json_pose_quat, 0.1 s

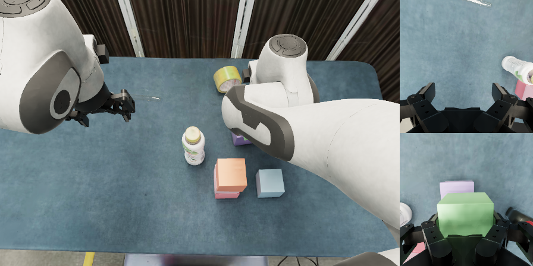R 553 -183 138, 0 -1 -100, 16 -99 1, 67. L 468 193 306, -1 0 -100, 16 -99 0, 85. Camera 206 -26 869, 38 1 -92, 2 -100 0
{"right": {"position": [0.553, -0.183, 0.138], "rotation": [0.004, 0.997, 0.082, -0.002], "gripper": 0.067}, "left": {"position": [0.468, 0.193, 0.306], "rotation": [0.002, -0.997, -0.081, 0.003], "gripper": 0.085}}

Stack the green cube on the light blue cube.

{"right": {"position": [0.473, -0.239, 0.152], "rotation": [0.000, 0.998, 0.061, 0.000], "gripper": 0.027}}
